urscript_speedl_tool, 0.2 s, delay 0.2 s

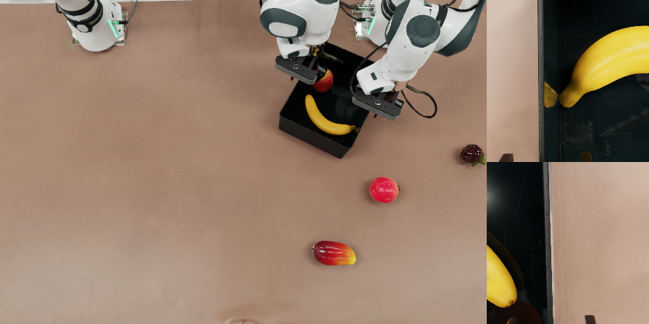R 161 937 614, -2 100 1, -87 -2 49, 44. L 364 935 500, 0 100 0, -87 0 49, 45. Camera 1031, -2 94 34, 100 2 0

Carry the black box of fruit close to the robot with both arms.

speedl(in_tool([0.000, 0.001, 0.029, 0.00, 0.00, 0.00]), a=5) # right
rq_move(128) # right
speedl(in_tool([-0.003, -0.001, 0.030, 0.00, 0.00, 0.00]), a=5) # left
rq_move(127) # left
